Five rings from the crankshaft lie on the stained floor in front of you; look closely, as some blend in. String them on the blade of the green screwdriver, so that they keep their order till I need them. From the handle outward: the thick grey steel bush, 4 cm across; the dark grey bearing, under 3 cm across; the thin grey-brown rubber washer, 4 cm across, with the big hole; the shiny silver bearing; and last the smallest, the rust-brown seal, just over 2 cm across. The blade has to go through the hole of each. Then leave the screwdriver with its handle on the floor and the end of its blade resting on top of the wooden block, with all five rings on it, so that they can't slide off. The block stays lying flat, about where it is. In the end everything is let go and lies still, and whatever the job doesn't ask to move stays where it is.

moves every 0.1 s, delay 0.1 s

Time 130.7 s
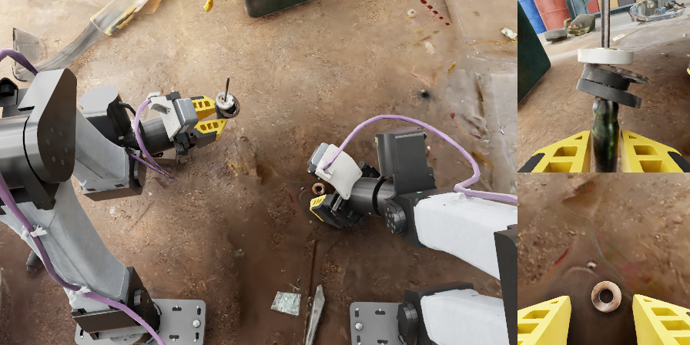C568 R518668305441573534551502586043 L478649335592511538535521409017

R497501505
R497501504
R497501504
R499501503
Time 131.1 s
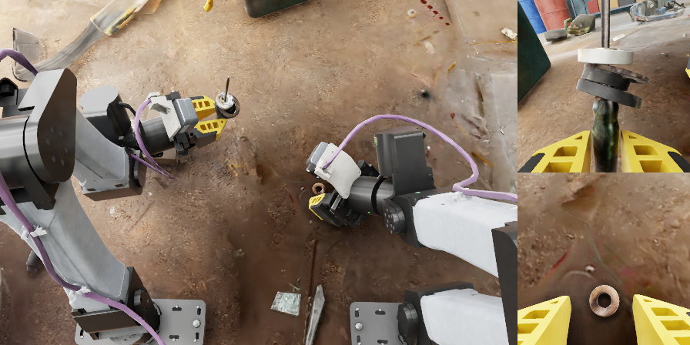C568 R518668306440572535551501586043 L478649335592511538535521409017

R501501503
R501501503
hold
hold
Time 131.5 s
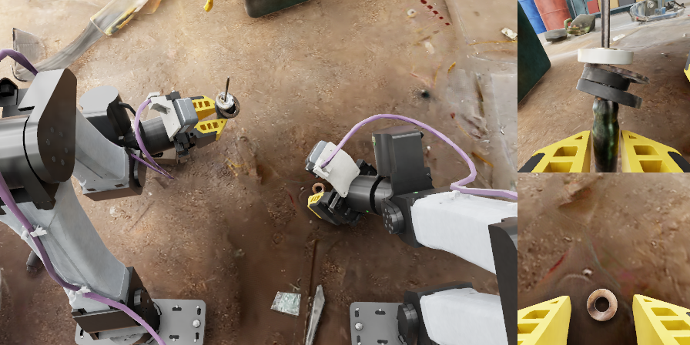C568 R518668307441572536552501585043 L478649335592511538535521409017

hold
hold
R500500500501500500475
R500500500501499500475
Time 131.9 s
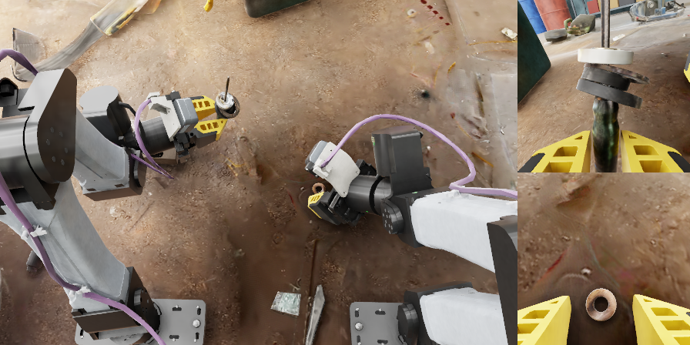C568 R518668307441573536552501585038 L478649335592511538535521409017

R500500500500499500486
hold
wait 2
R499486500500500501506
R499471500
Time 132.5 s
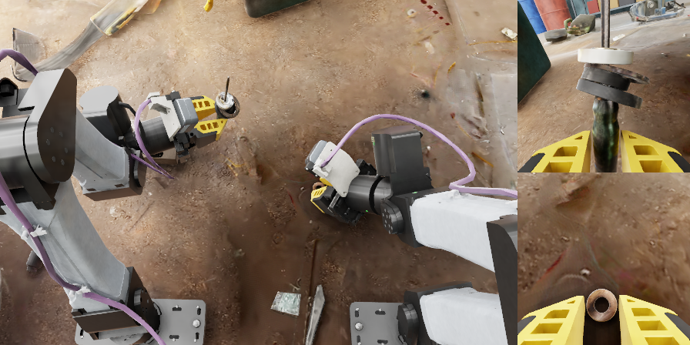C568 R518668307441573536552501585022 L478649335592511538535521409017

R493445504503500502500
R487423510505500504500
R481416510505500506500
R480420506502501506500
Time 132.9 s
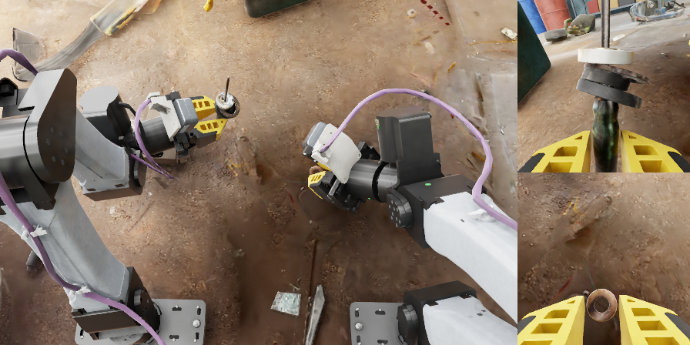C568 R516655309439569540551496586022 L478649335592511538535521409017

R481426502500502506500
R481424504501503506500
R482420507503503507500
R481416509505504508500
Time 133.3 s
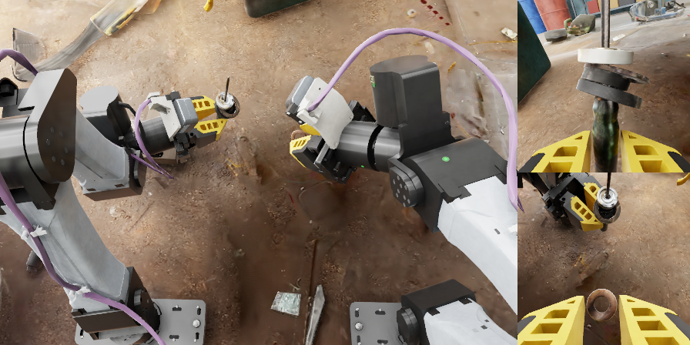C568 R507627314433560543550493586022 L478649335592511538535521409017

R479420511505504507500
R476426513504504506500
R469452519501504504500
R464474525498504502500
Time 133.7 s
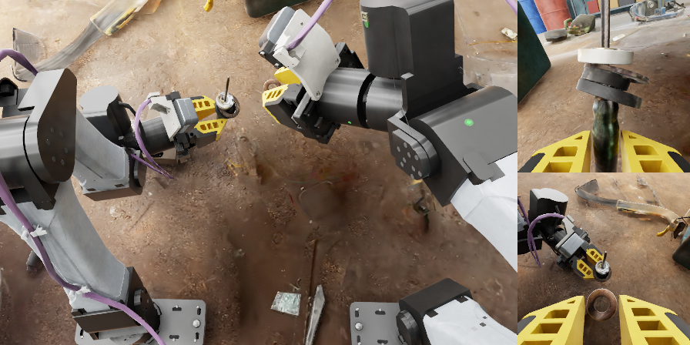C568 R498601318428551548550489586022 L478649335592511538535521409017

R468502524498505500500
R474513524500505501500
R484511521504506503500
R488511519505505504500
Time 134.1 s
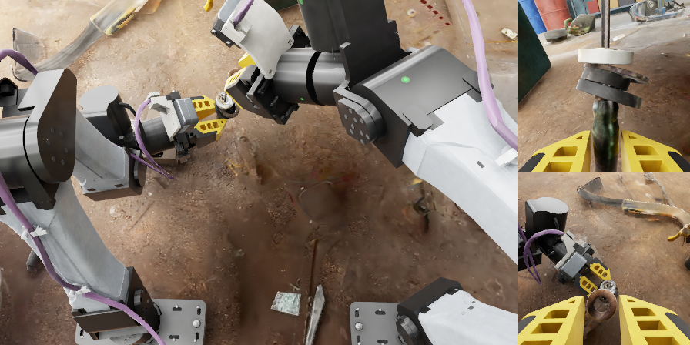C568 R487605323430555544549493587022 L478649335592511538535521409017

R491509515505504503500
R492506513504503503500
R494498510505503503500
R496494508504503503500
